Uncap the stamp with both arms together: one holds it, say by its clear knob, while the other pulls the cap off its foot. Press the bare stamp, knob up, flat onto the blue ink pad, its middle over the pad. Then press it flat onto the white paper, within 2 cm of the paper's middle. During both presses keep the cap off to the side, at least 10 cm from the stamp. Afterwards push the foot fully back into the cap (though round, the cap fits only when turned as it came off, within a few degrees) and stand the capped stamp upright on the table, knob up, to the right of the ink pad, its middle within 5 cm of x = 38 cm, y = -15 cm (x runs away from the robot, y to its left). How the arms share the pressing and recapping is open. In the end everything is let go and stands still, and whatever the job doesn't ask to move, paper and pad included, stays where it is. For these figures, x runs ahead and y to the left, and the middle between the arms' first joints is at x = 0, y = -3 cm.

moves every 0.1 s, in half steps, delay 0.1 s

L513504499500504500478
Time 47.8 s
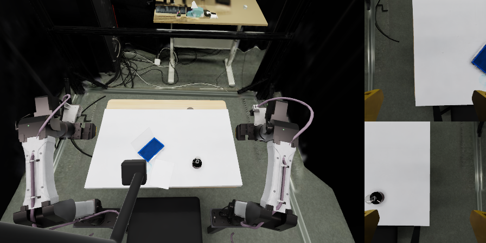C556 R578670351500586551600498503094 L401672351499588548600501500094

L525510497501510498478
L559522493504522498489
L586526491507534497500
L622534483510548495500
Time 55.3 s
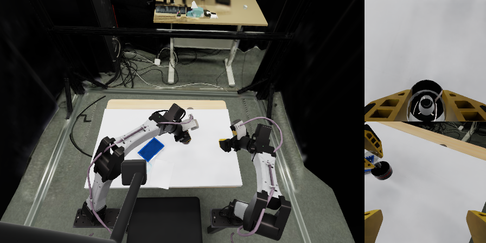C556 R557706367437548561573509568087 L515716375558580517529499404031

R371584508547410549500 L500488504500512493490
R373566498536424544500 L500484500500508493490
R384556492523438538500 L499488502500506493490
R392544491510454533500 L496490502499506494490
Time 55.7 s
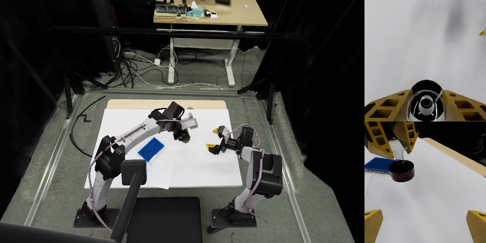C556 R539721373411521540540496592087 L515716375559579515526499403031

R398546492498466529500 L496490502500506496490
R420542487483476523500 L495490504
R442538487470484517500 L498492503
R470516491477490509500 L499492502
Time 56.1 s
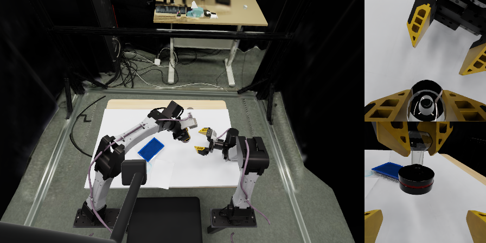C556 R525729373404510527527495596087 L514716376560578514524499403031

R483502496488494507500 L500494500
R491494499495494504500
R491494499497494505500
R492496497498494503500
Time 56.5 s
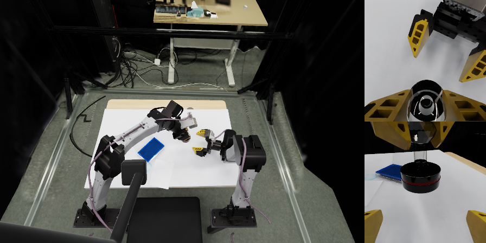C556 R524729373404509527527500596087 L515715375561578513523499403031

R492496497498494503500
R494494498
R496494502
R498496503
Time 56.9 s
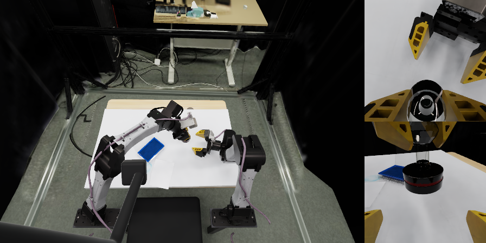C556 R523729372403508525525502597087 L515715375561578513523499403031

R498498503
hold
hold
hold
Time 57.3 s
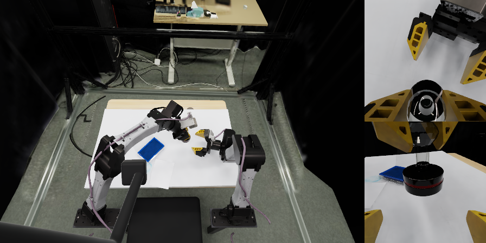C556 R523729373403508524524502597086 L515715375561578513523499403031

hold
R492498502501500498484
R482498503501500498483
R460498507501502498492
R446500513
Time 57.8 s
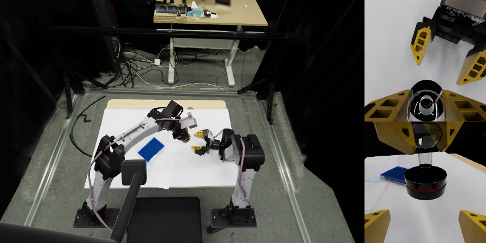C556 R520728372403508521521500598070 L515715375561578513523499403031

R447504521498508499500
R456506524496510500500
R468506525494512498500
R474504522494510498500
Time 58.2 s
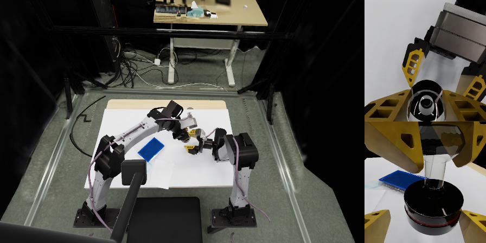C556 R511729373402507520520500598070 L515715375561578513523499403031

R487502520497510498500
R496504517498510499500
R503504514498508499500
R502504511498508499500
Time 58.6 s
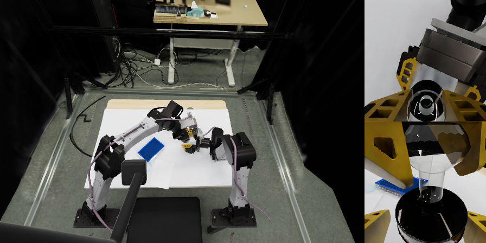C556 R509729374403508521521501598070 L515715375561578513523498403031

R502502511501506498500
R502502511501506498500
R502502508
R501502506
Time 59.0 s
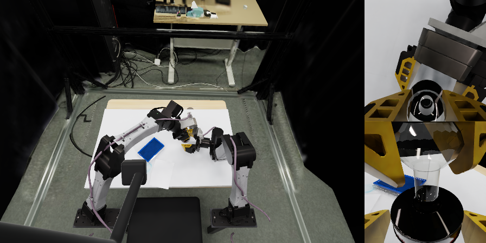C556 R509729375403508523523501597070 L515715375561578513523498403031

hold
hold
hold
hold
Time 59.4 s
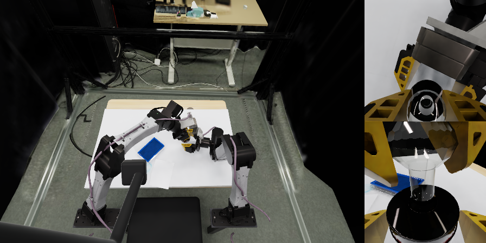C556 R509729376403508524524501597070 L514715375561578513523499403031

R501502498500500500460
R501502498500500500460
R501500498500500500460
R501500498500500500460
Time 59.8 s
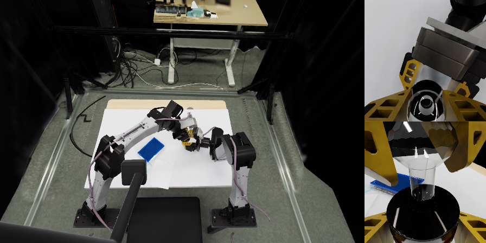C556 R509729376403508524524501597053 L514715375561578513523499403031

R501500498500500500460
R501512498 L500496500
R501522498 L500492500
R501532498 L500488500
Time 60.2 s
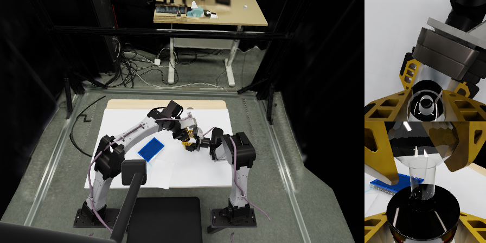C556 R509730376403508524524500597053 L514715375561578513523499403031

R501536498 L500482500
R500526500 L502476501
R500516500 L502474501
R499504502 L502482501
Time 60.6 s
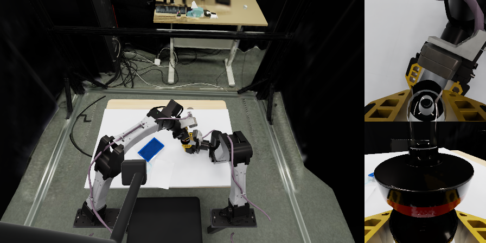C556 R509736375403509524525503597053 L515713376561578514523499403031

L500490500
R499496502 L498496499
R499496502 L498496499
R499496502 L498496499
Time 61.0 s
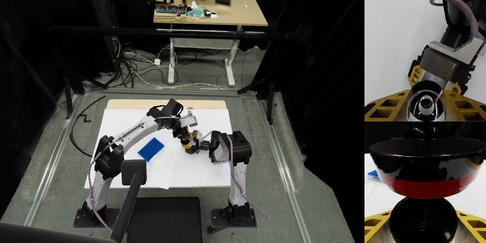C556 R509736375403509524525502597053 L515712376561578514523499403031

L498496499
L500496500
hold
hold
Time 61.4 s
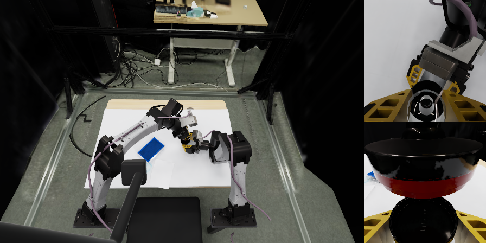C556 R509736376403509524525501597053 L515711376561578514523499403031

hold
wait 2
L482498495
L465496492
L431498482498492499490
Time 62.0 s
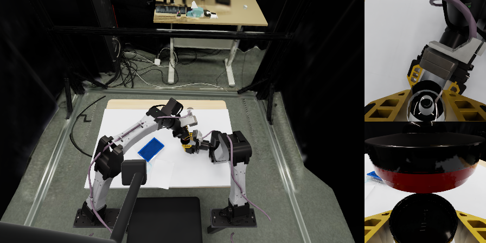C556 R509736376403508524525501597053 L513710376561578515524499403031

L411508476497486501490
L414528476494468501490
L429542481493452503490
L441564484491430504490
